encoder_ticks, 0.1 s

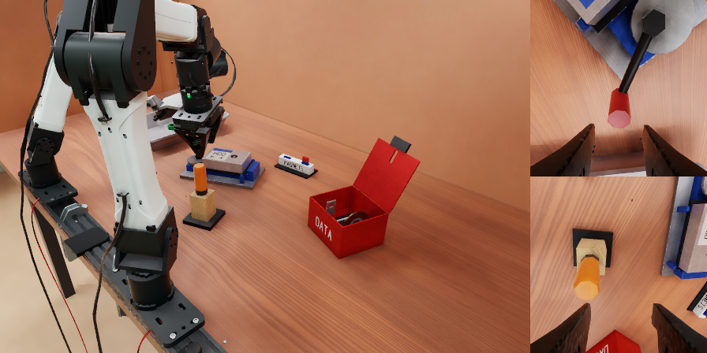R joints 36 86 73 -67 0 -83, 241 -73 176, 14 10 -99, 86 48 17, 49. L joints -13 118 92 -65 0 90, 380 172 93, 0 1 -100, -98 20 0, 35. Camera -183 -695 521, 60 62 -50, 72 -70 0
2462,3031,2877,1291,2047,1101,49,1902,3387,3095,1311,2043,3074,35

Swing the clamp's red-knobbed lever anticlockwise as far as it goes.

2470,2993,2824,1312,2044,1092,48,1896,3387,3095,1311,2051,3065,34
